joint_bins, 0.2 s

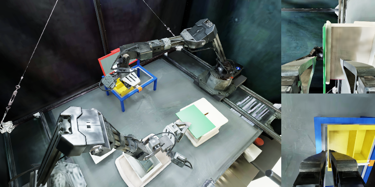R joints -22 37 -33 -4 85 -26, 206 14 128, 8 -3 -100, 99 10 7, 2. L joints -15 34 32 -10 -66 93, -108 -66 106, -11 -99 -1, -1 1 -100, 45. Camera -246 265 681, 53 -38 -76, -59 -81 0

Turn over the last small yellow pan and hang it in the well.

127 123 140 131 116 128 0 128 128 128 128 128 128 178
